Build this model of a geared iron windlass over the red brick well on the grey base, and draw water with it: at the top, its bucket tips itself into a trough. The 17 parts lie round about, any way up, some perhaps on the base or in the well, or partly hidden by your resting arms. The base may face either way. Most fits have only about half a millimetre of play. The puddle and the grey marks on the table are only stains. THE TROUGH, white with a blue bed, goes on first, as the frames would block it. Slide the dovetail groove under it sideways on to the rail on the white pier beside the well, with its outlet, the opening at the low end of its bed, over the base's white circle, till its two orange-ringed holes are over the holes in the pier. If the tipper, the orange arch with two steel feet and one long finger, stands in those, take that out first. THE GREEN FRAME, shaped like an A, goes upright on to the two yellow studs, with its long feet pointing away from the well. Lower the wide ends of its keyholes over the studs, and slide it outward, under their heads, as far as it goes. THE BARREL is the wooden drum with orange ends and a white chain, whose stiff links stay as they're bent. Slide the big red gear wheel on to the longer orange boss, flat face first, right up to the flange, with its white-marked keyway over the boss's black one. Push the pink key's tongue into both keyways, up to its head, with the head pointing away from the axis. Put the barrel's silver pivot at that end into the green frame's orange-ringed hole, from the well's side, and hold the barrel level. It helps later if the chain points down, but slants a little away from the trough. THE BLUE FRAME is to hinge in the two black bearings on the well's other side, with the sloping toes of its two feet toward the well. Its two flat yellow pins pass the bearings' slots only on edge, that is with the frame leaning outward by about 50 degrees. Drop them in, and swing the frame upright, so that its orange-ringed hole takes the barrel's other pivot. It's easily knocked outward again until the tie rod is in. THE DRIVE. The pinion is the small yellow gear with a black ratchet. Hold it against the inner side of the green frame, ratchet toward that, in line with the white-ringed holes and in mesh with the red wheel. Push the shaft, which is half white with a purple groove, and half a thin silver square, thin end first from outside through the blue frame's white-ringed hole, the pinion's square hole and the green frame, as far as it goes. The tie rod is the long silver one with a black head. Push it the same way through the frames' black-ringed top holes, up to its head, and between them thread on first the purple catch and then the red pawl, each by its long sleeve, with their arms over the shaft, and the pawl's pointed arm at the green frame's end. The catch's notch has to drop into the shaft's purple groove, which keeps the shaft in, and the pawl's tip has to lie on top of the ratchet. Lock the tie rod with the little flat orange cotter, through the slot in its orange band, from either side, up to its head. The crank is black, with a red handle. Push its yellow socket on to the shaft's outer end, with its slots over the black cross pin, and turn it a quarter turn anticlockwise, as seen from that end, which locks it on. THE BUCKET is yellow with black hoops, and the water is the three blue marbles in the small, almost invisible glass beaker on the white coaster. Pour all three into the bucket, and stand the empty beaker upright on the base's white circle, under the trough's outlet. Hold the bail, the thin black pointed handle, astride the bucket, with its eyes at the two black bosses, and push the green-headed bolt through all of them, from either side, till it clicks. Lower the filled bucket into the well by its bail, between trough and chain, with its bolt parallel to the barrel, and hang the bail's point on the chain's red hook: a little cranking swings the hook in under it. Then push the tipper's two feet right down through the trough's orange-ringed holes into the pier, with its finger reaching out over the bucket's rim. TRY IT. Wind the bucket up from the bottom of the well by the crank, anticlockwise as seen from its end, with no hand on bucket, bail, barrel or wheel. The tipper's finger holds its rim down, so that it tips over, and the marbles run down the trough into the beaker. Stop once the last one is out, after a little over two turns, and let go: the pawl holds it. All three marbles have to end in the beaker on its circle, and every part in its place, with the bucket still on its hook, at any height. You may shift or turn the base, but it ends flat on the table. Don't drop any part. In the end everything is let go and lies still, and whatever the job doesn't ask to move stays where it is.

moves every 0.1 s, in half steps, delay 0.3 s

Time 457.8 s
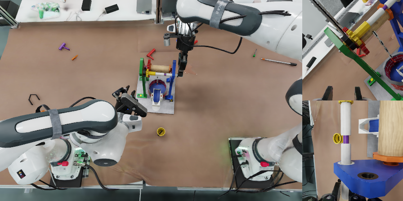C571 R532663336494578438507563578013e606581288 L472664319511546588568561459031e371565234

R501502503486500500490
R501502503484500502490
R502502504484500502490
R502502504484500502490
